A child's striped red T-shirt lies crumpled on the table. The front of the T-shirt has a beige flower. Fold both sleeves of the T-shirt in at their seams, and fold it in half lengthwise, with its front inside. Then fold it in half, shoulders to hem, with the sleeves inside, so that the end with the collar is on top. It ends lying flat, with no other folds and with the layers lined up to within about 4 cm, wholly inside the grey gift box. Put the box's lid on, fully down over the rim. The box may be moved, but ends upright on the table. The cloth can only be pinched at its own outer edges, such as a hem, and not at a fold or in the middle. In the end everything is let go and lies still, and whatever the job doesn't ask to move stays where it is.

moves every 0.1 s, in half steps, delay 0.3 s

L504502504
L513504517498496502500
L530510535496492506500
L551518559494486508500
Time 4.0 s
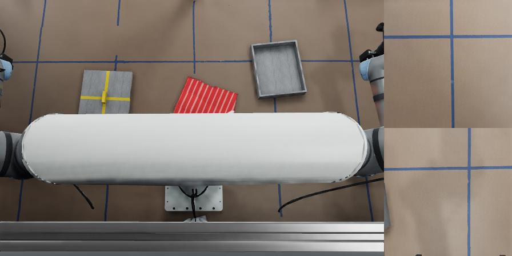C576 R689839404498600494600502498089 L291841404509599494600491498088

L576526582495480512500
L603534603493474516500
L630542618493470518500
L657550628495466520500
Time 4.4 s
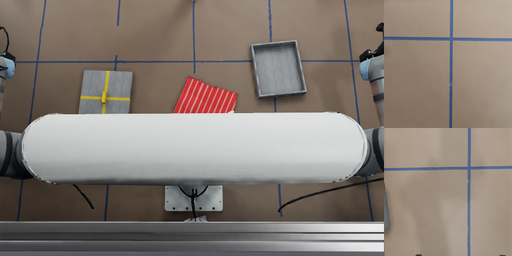C576 R689839404498600494600502498089 L294842408507599493600493501088

L683558631495464522500
L707564630497462522500
L667552598499470516500
L681554591501470516500
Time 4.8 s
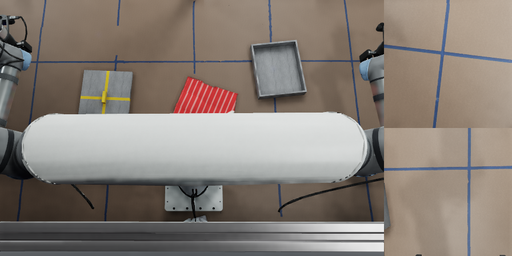C576 R689839404498600494600502498089 L308847421501600491599500514088

L695558584503470514500
L718562581505468516500
L736566574507466514500
L685550553505474512500
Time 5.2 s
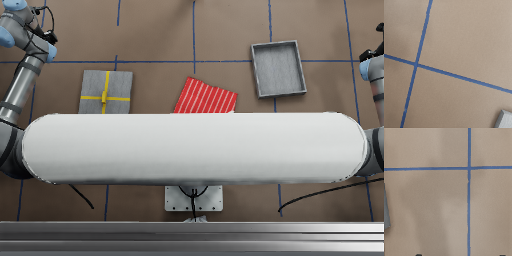C576 R689839404498600494600502498089 L330854434495599489596508527088

L682548543507474510500
L674544531506476508500
L670542525506478506500
L651538520506480506500
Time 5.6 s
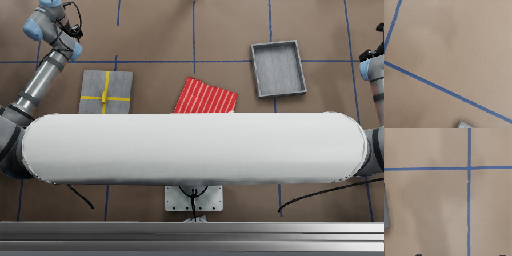C576 R689839404498600494600502498089 L355861443490599490591513540088

L619528514504484504500
L581518508502490502500
L548510504502494500500
L526506503
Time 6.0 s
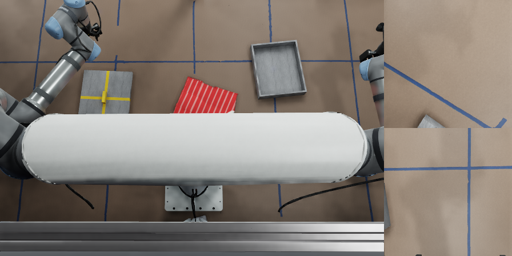C576 R689839404498600494600502498089 L375866446488599491586515549088

L514504501
L508502502
L506500502
hold
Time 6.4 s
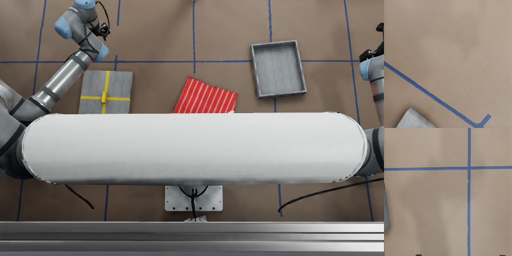C576 R689839404498600494600502498089 L382868447488599492584515552088

hold
hold
hold
hold
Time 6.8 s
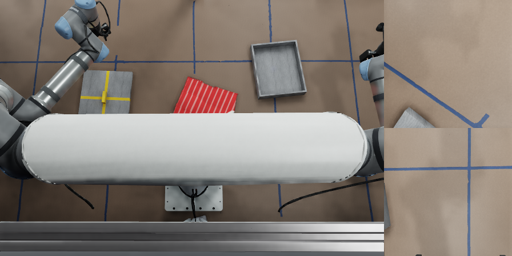C576 R689839404498600494600502498089 L383868447488599492584514552088

hold
L506502500
L528508501500496502500
L564516501502492502500
L610524500504486504500
L656534498506478504500
L702542492508472502500
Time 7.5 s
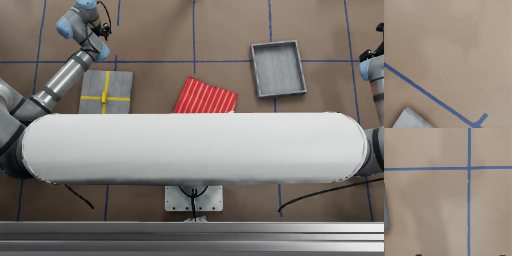C576 R689839404498600494600502498089 L384868447488599492584514552088

L743546480510468501500
L697536480508474500500
L723538469510470499500
L748538453510468497500
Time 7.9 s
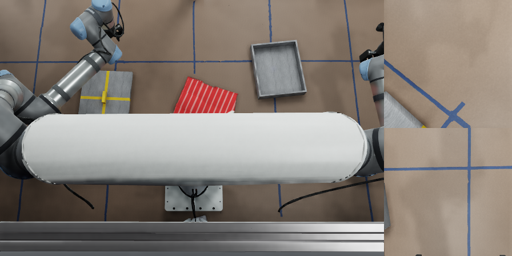C576 R689839404498600494600502498089 L401872447487599493579514559088

L700530460508474498500
L733530442508468496500
L756528423510464493500
L709520435508472494500
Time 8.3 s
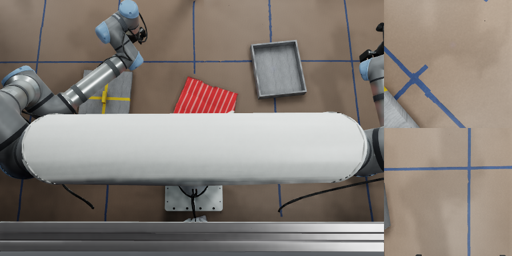C576 R689839404498600494600502498089 L428877444488599496571512569088

L734518416508468492500
L747514401508464492500
L696510418506472492500
L711504403504468492500
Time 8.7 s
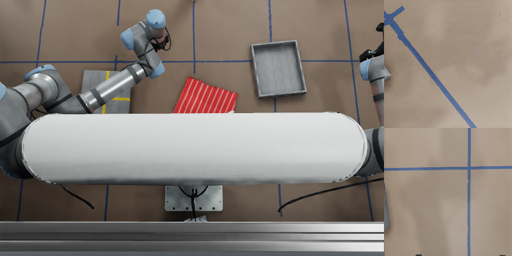C576 R689839404498600494600502498089 L456880437490599498562508578088

L711500395503468490500
L714494385503466488500
L704492385501468488500
L675490399501472490500
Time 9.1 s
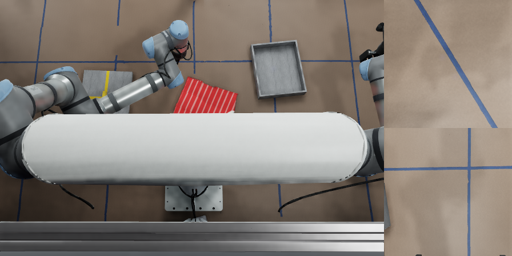C576 R689839404498600494600502498089 L482882426494600499551504586088

L630490421500478492500
L583492448500486496500
L549494469500492498500
L525498485
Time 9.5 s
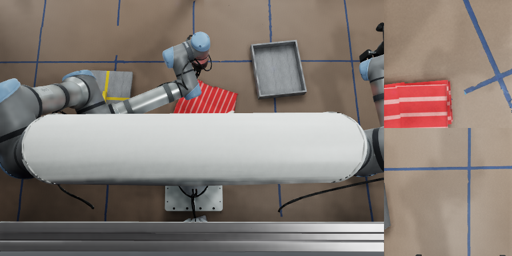C576 R689839404498600494600502498089 L506881413498600500540501592088

L512498493
L506500496
hold
hold
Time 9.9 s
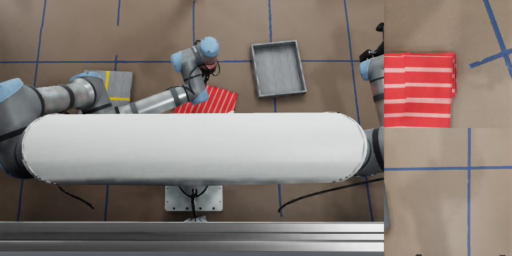C576 R689839404498600494600502498089 L514880408500600500535500593088

hold
hold
hold
hold
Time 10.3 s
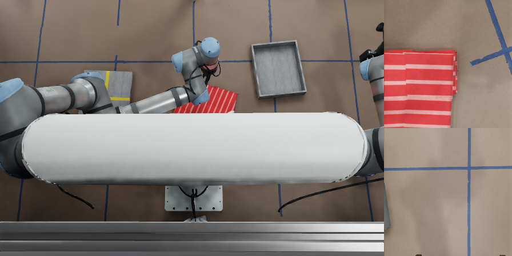C576 R689839404498600494600502498089 L515880408500600500535500594088

hold
L496508500500500498460
L496516498500500498460
L496524496500500498460
L496528494
L496530492500500500461
L496530492500500500477
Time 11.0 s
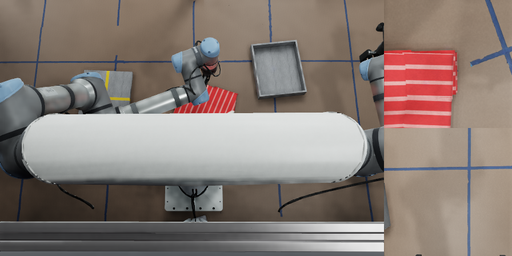C576 R689839404498600494600502498089 L515881408500600500535500594081

L496528492500500500487
L498526494500500500487
L498522494
L498520494
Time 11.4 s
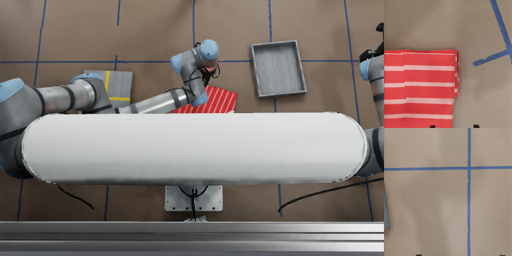C576 R689839404498600494600502498089 L514884407500600500535500594043

L498518496
L498518496
L498516496
L498514496
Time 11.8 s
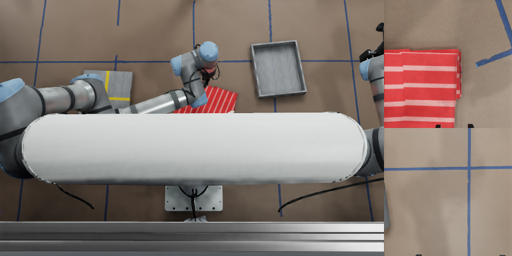C576 R689839404498600494600502498089 L514886406500600500536500593035

L498514498
L498512498
L498512498
L498512498
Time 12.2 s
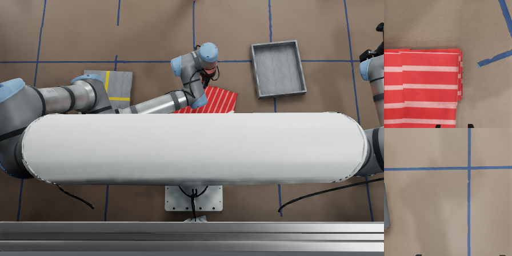C576 R689839404498600494600502498089 L514888406500600500536500593035

L498512498
L498512498
L500512498
L500512498
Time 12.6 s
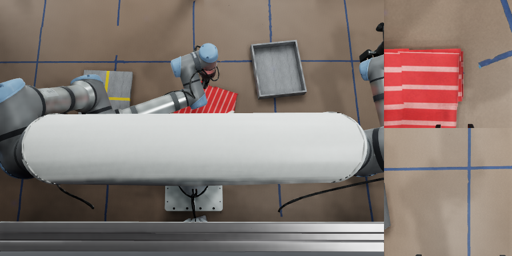C576 R689839404498600494600502498089 L514889406500600500536500593035

L500510500
L500510500
L500508500
L502506500
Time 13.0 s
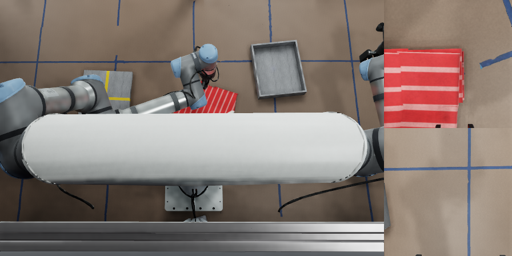C576 R689839404498600494600502498089 L514890406500600500536500593035

L502504498
hold
hold
hold
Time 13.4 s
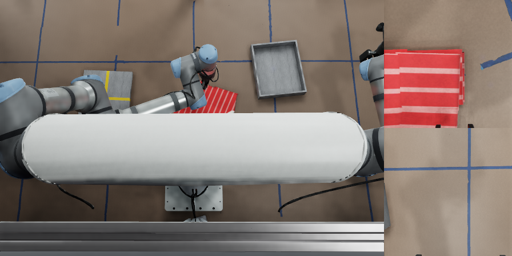C576 R689839404498600494600502498089 L514891406500600500535500593035

L502502498
L502504498
L504506498
L504506498
L504504498
L502504500
L502504500
L500506500
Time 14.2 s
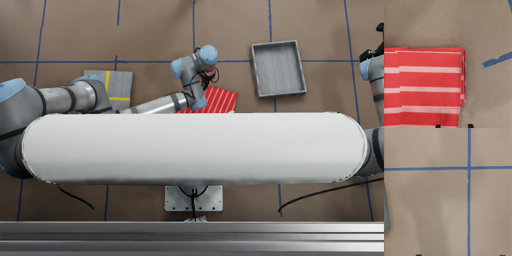C576 R689839404498600494600502498089 L514892406500600500535500594035

L500504500
L500504500
L500506500
L500506500
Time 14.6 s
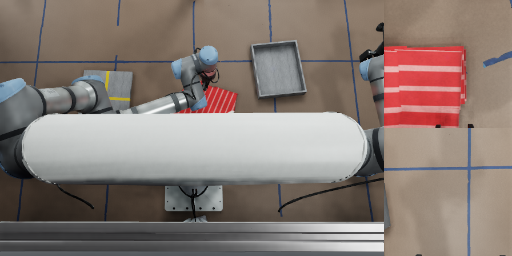C576 R689839404498600494600502498089 L514893405500600500535500594035

L500504502
L500504502
L500504502
L500506502
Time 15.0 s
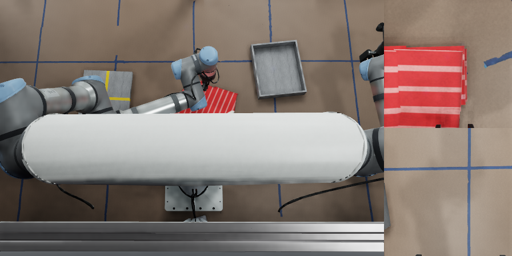C576 R689839404498600494600502498089 L514893405500600500535500594035

L500506500
L500506500
L500506500
L500508500
